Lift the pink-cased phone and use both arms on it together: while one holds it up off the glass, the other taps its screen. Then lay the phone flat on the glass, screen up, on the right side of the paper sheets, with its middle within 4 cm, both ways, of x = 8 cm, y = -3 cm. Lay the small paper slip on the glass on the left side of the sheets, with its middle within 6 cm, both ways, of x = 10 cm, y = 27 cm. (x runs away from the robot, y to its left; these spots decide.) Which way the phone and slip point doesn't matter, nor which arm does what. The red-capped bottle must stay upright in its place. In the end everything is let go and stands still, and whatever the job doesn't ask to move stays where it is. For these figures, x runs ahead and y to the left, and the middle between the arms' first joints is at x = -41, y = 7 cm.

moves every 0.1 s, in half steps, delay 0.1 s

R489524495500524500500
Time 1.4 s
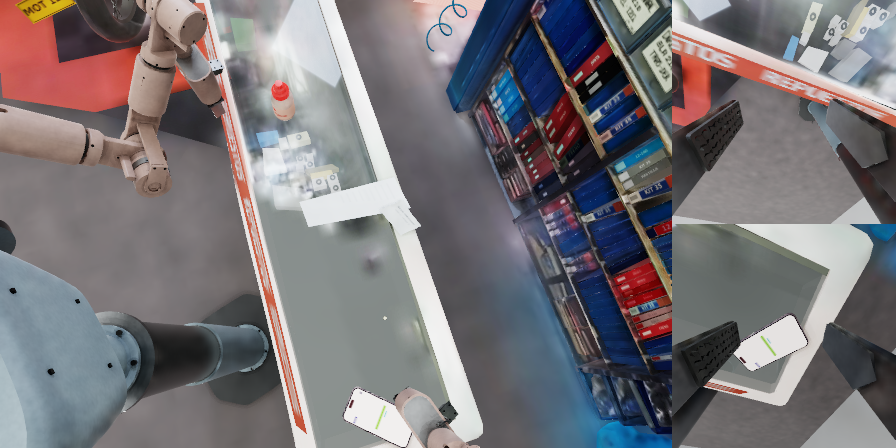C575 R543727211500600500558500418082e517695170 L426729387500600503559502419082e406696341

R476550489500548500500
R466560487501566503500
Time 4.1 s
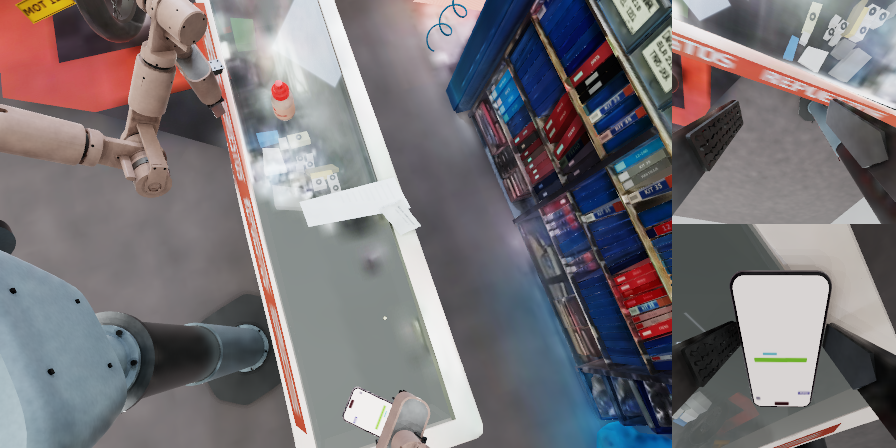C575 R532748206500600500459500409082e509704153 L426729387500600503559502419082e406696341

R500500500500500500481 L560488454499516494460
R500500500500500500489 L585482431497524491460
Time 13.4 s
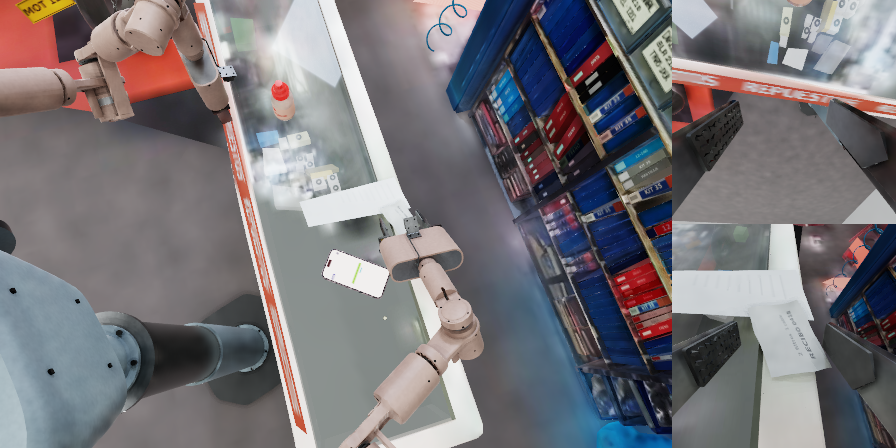C575 R539746318484569570597500523081e511682204 L434724380500600500544500410082e383686381

R484502494
R493502496
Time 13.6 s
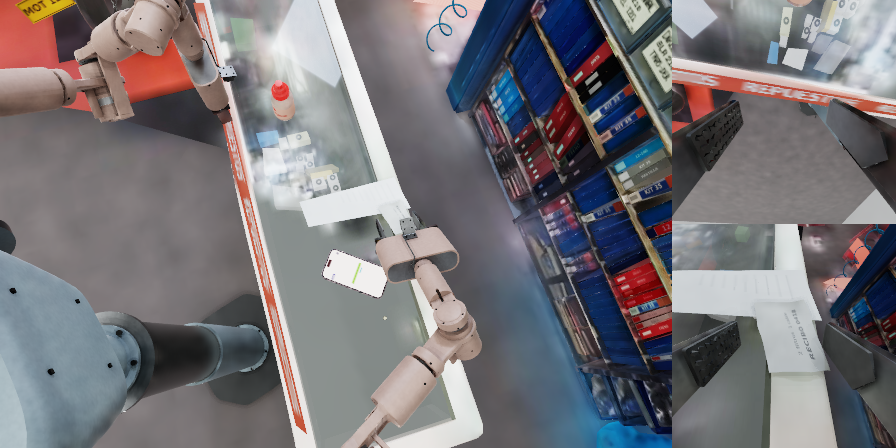C575 R538746317484569570597499523081e511684202 L434724380500600500544500410082e383686381

R497502498
hold
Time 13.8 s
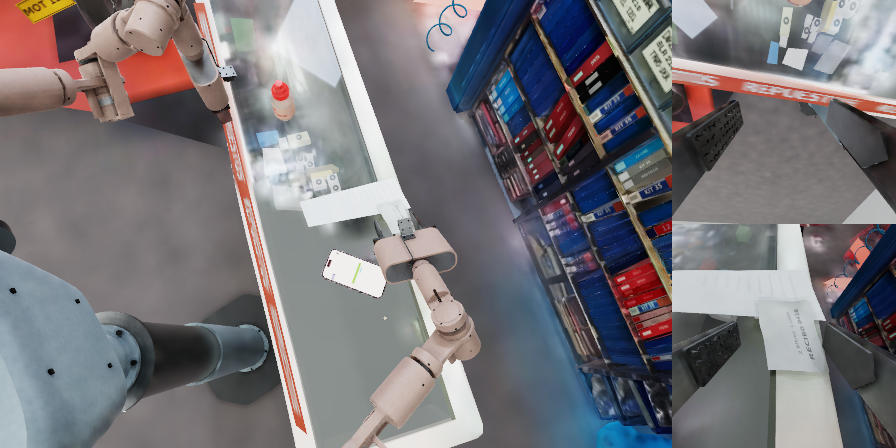C575 R537746317484569570597499523081e511684202 L434724380500600500544500410082e383686381

hold
R501500498500500500495
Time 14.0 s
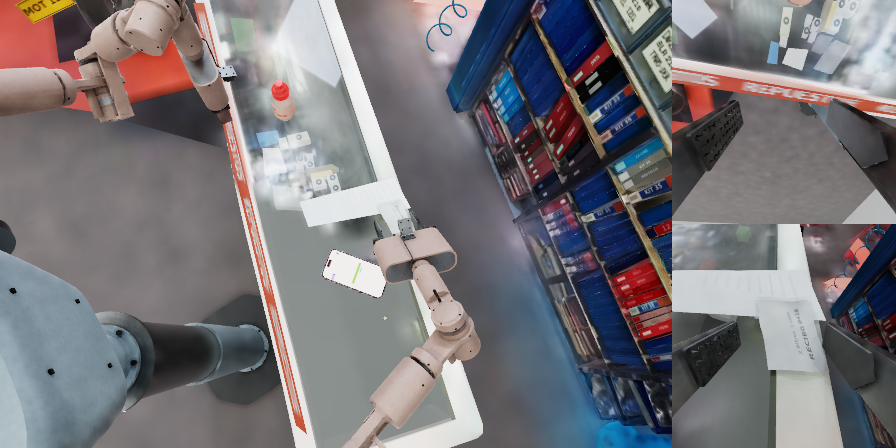C575 R537746317484569570597499523081e511684202 L434724380500600500544500410082e383686381

R501502498500500500495
R500500500500500500491
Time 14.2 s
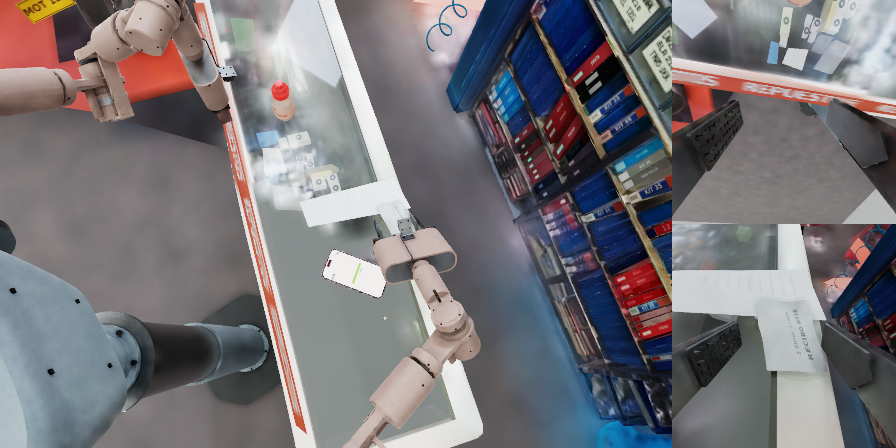C575 R537746317483569570597499524078e511684202 L434724380500600500544500410082e383686381

R500500500500500500491
R500500500500500500491
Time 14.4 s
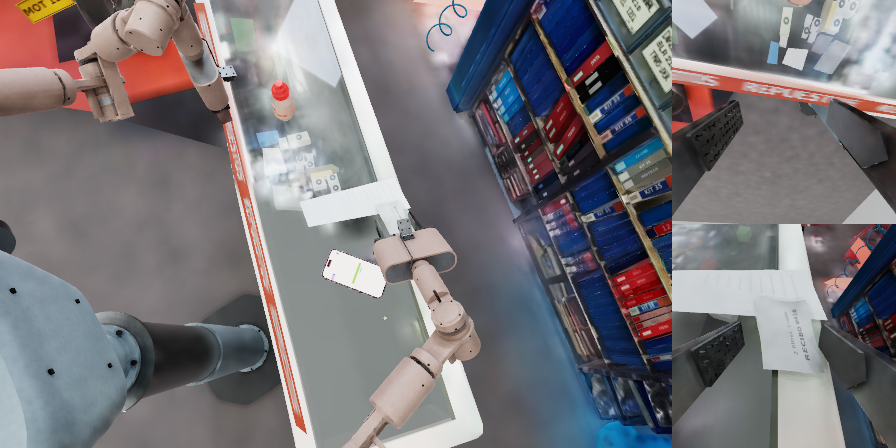C575 R537746317483569570597500524071e511684202 L434723380500600500544500410082e383686381

R500500500500500500491
R500500500500500500491
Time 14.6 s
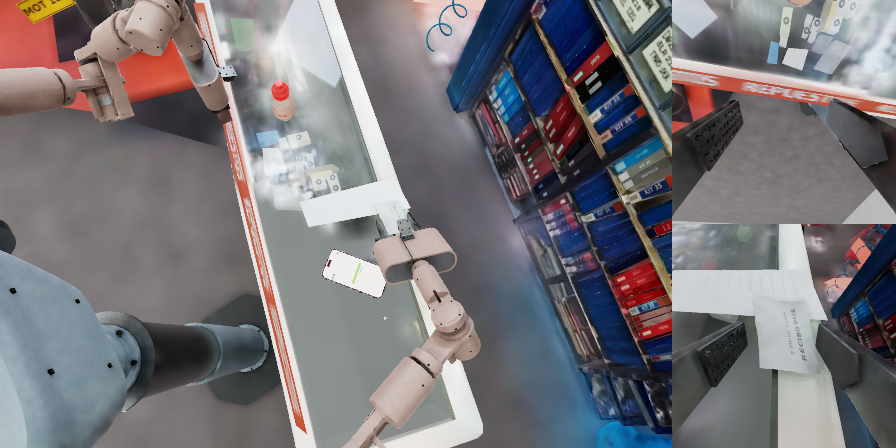C575 R537746317483569570597500524065e511684202 L434723380500600500544500410082e383686381

R502500501500500500491
R500500500500500500491
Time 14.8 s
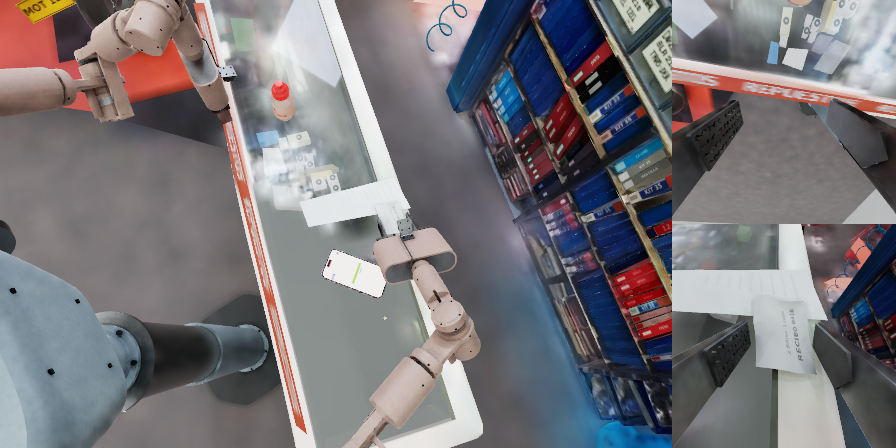C575 R537746317483569570597500524059e511684202 L434723380500600500544500410082e383686381

R500500500500500500491
R501500498500500500491
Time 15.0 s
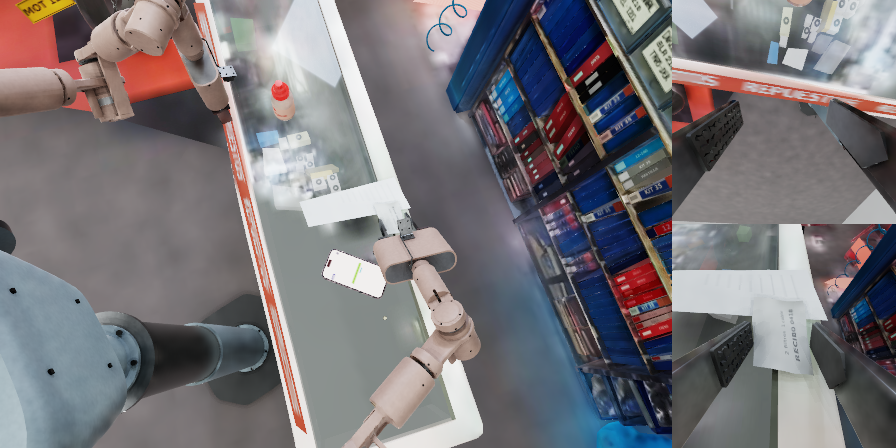C575 R537746317483569570597500524055e511684202 L434723380500600500544500410082e383686381

R501500498500500500495
R500500500500500500495
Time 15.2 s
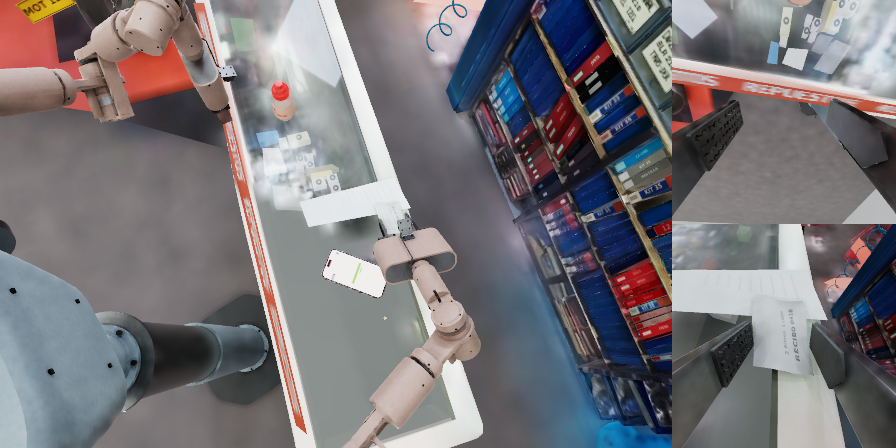C575 R537746317483569570597500524055e511684202 L434723380500600500544500410082e383686381

R497484501500500500495
R494466501500500500505
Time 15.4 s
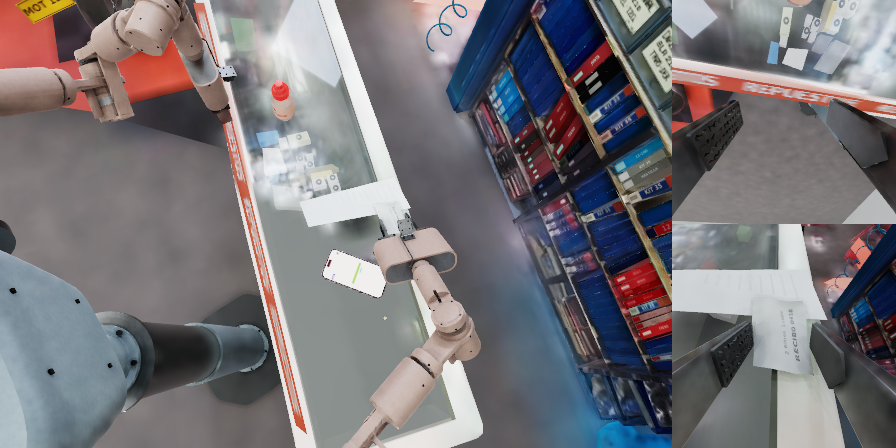C575 R537746317483569570597500523055e511685201 L434723380500600500544500410082e383686381

R488464499
R483468501
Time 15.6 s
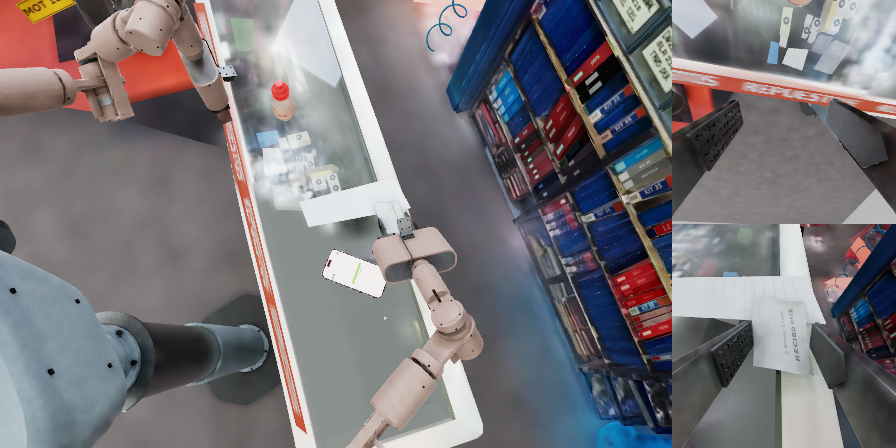C575 R536741317483569570597500523055e512685200 L434723380500600500544500410082e383686381

R487484501
R496496499
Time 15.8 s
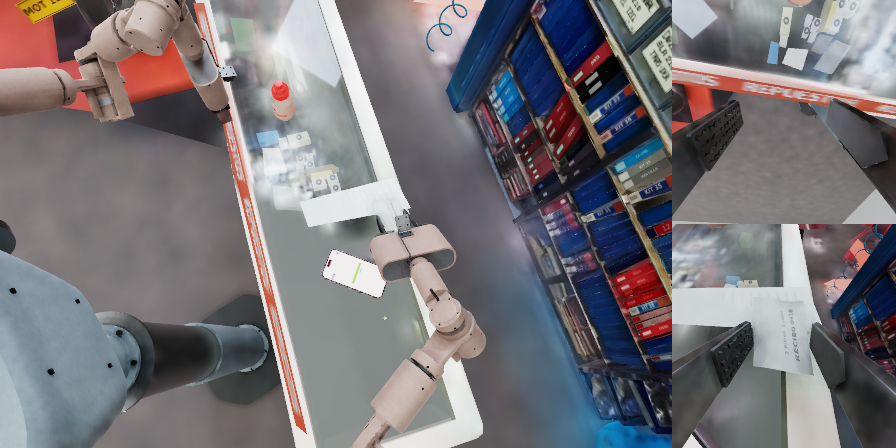C575 R534739317483569570597499524055e512685199 L434723380500600500544500410082e383686381

hold
hold
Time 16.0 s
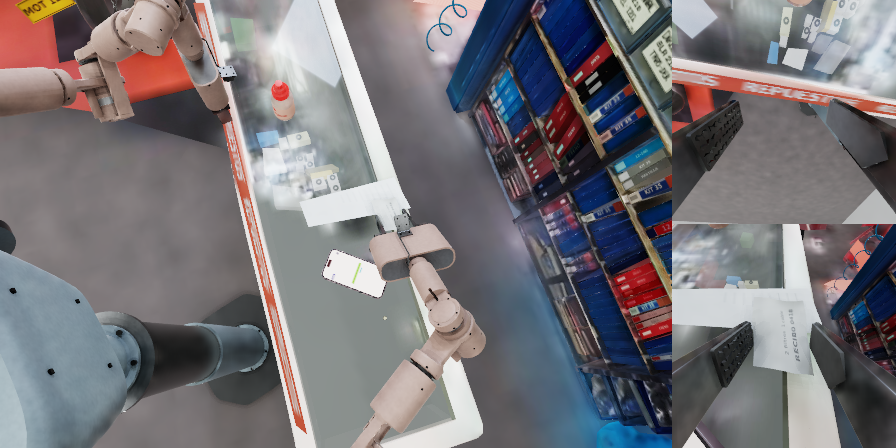C575 R534739317483569570597499524055e512685199 L434723380500600500544500410082e383686381

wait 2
R469496518
R439490534502502501500
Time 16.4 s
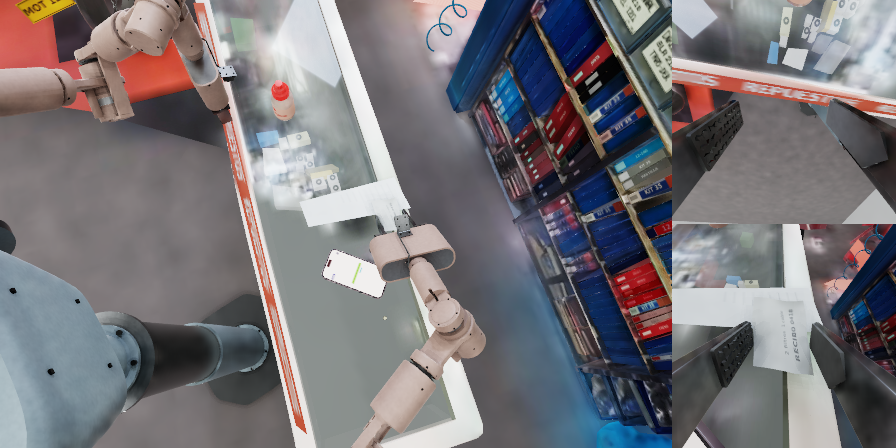C575 R533739318484570570597500523055e511686200 L434723380500600500544500410082e383686381

R411488551502502501500
R395488560500502500500
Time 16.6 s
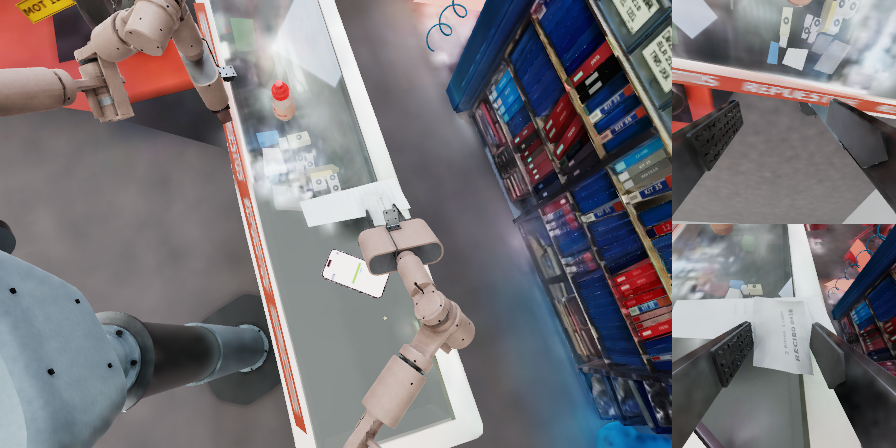C575 R524738323484569570598501521055e508688201 L434723380500600500544500410082e383686381

R386490563501502498500
R384496565
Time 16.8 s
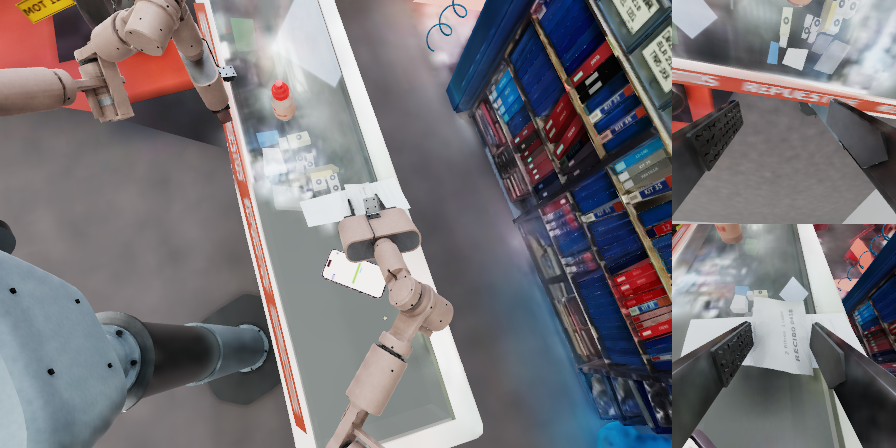C575 R513737329485569571598501519055e504689205 L434723380500600500544500410082e383686381

R386500563501500498500
R386498563500502500500
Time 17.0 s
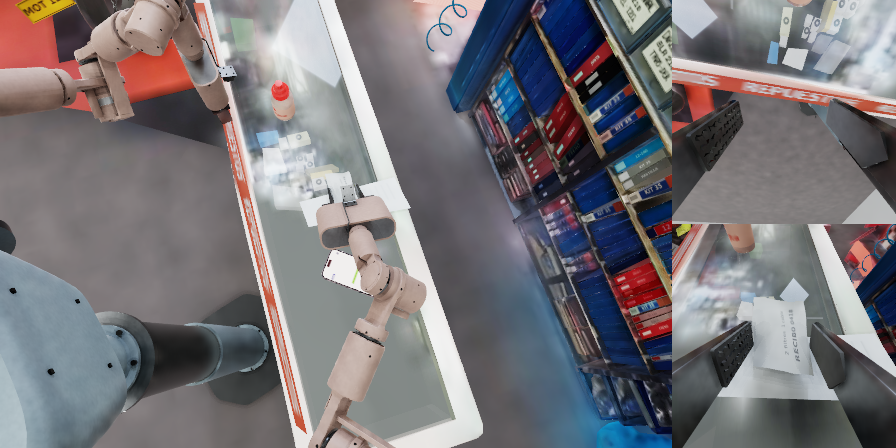C575 R501737336486569571598500519055e498690209 L434723380500600500544500410082e383686381

R383498563501502498500
R383496563501502498500
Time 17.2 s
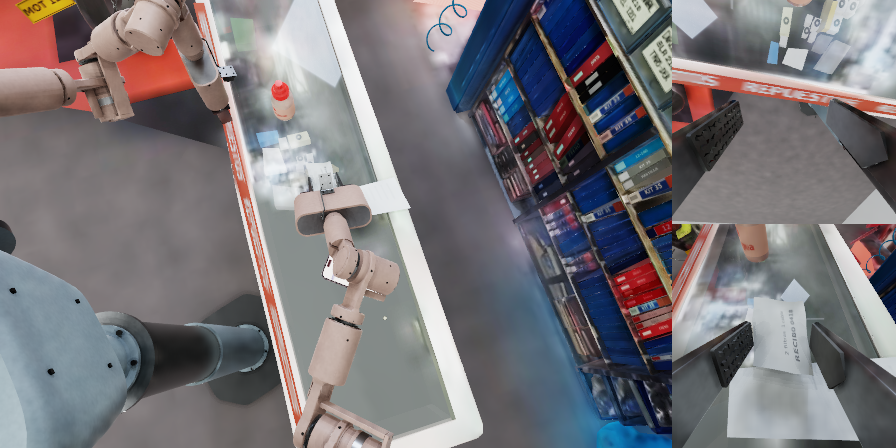C575 R490737342488569571598500517055e492689215 L434723380500600500544500410082e383686381

R414518546
R440536532
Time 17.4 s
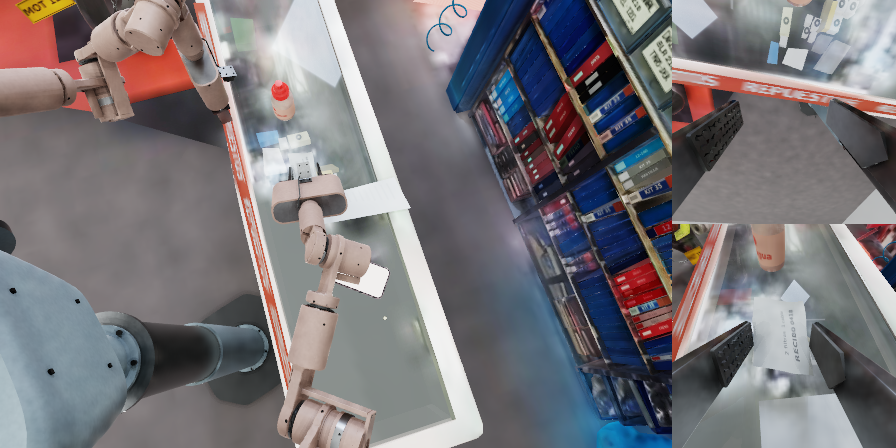C575 R480738348488569571599500517055e487689219 L434723380500600500544500410082e383686381

R472538513
R491530503
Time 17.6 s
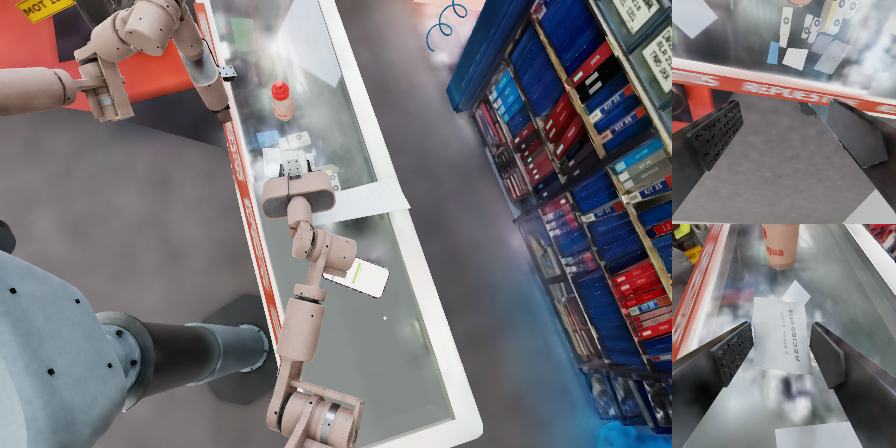C575 R476743349488569571599500517055e484689220 L434723380500600500544500410082e383686381

R499520502
R500512500
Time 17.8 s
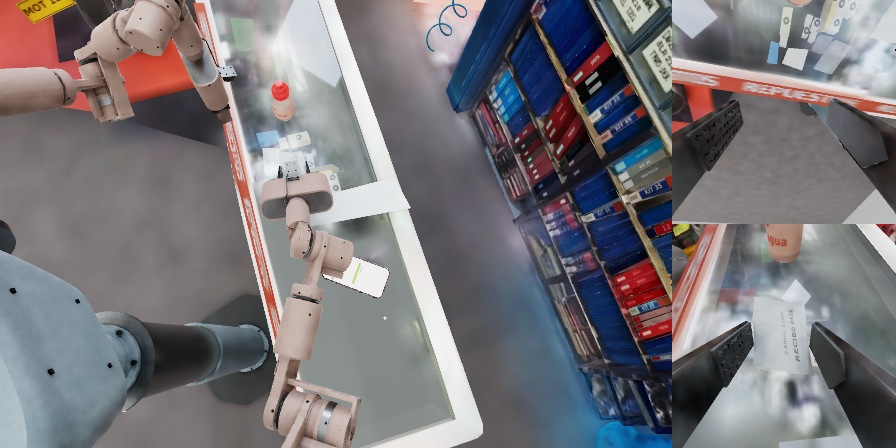C575 R477745349488570571599499517055e483689220 L434723380500600500544500410082e383686381

R500504500
Re508496498
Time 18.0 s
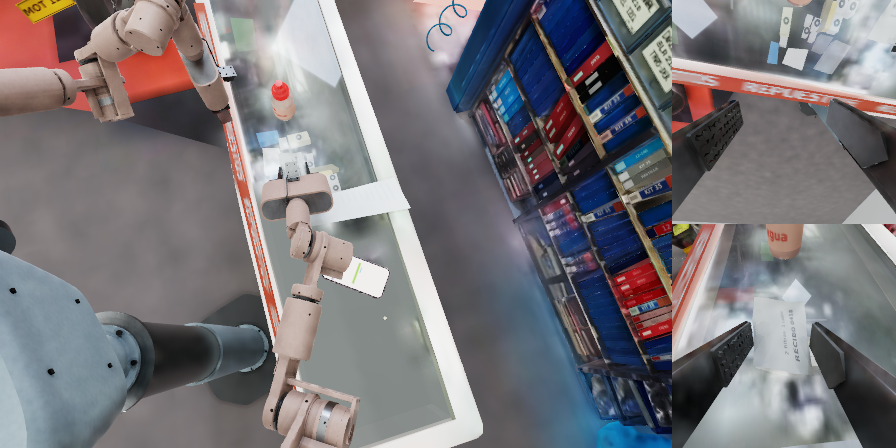C575 R477746349488569571599499517055e483689220 L434723380500600500544500410082e383686381

Re508496498
hold
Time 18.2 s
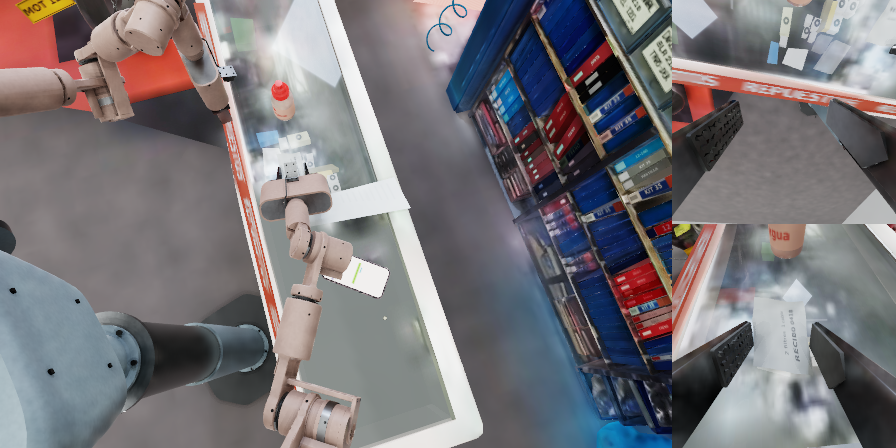C575 R476746349488569571598500517055e483689220 L434723380500600500544500410082e383686381

hold
hold
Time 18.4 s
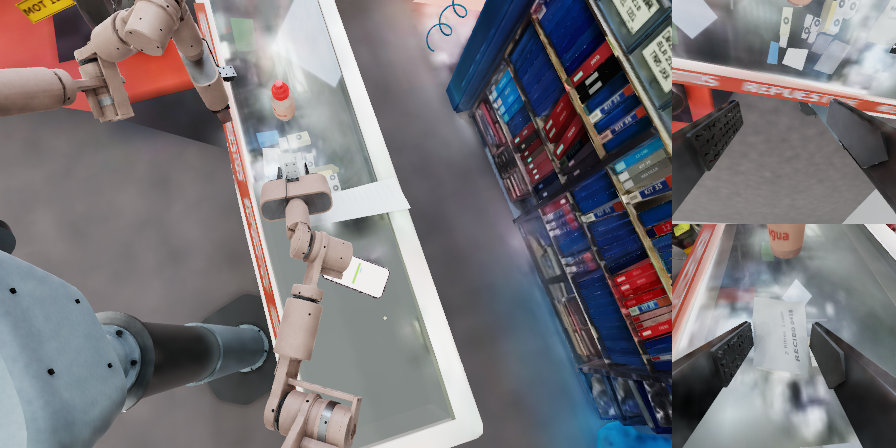C575 R476746349488569571598500517055e483689220 L434723380500600500544500410082e383686381

R499498502502502501527
R499494502502502501527
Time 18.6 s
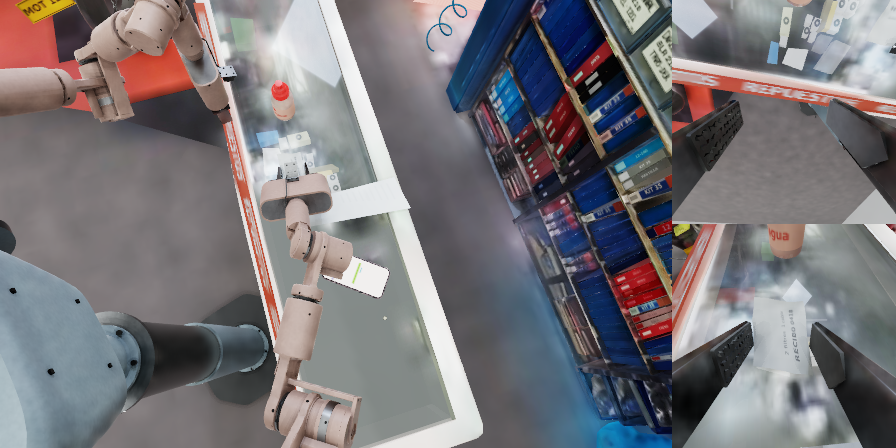C575 R476746350488569571599500517072e483689220 L434723380500600500544500410082e383686381

R502472494500500500510
R502452489
